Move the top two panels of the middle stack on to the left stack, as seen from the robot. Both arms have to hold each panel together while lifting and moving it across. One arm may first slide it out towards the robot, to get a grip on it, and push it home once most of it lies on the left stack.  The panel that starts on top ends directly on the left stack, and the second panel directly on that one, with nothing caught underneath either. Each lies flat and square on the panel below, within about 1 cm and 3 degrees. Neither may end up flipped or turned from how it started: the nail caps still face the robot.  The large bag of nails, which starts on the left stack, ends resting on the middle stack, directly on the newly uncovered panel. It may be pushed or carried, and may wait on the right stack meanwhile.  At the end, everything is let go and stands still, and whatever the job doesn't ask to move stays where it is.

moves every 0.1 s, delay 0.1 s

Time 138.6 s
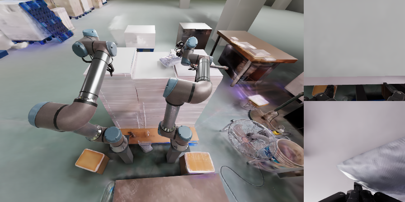C549 R574630515499569572400501498000 L407632429500600500600500502088

R481503485 L501481489
R480503485 L500478492
R480503485 L500476494
R480503485 L500475496
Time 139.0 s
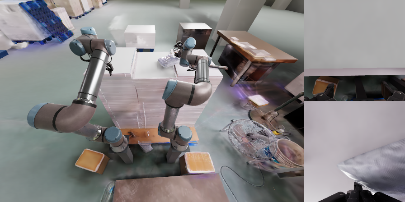C549 R570630512499569572400501498000 L408628426500600500600500502088

R480503485 L500476498
R481503485 L500475498
R481504485 L500475499
R481505485 L500476499
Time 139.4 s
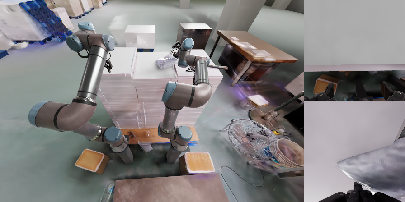C549 R566629509499569572400501498000 L407622426500600500600500502088

R481505485 L500476499
R481504485 L500476499
R481504485 L500476499
R481503485 L501475499
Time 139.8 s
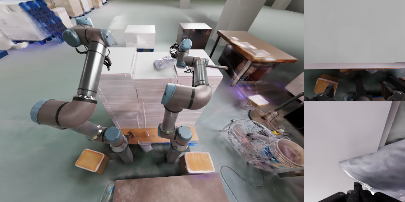C549 R562630506499569572400501498000 L407616426500600500600500502088

R481503485 L501475499
R481502485 L501475498
R481502484 L500475498
R482502485 L500476498
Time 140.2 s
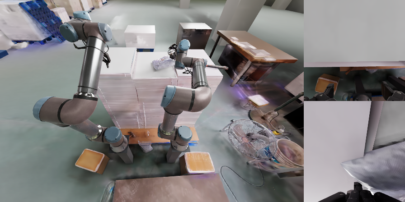C549 R557630503499569572400501498000 L408610425500600500600500502088

R481502484 L500482499
R480503484 L500487499
R482503485 L500492500
R481506485 L500495500
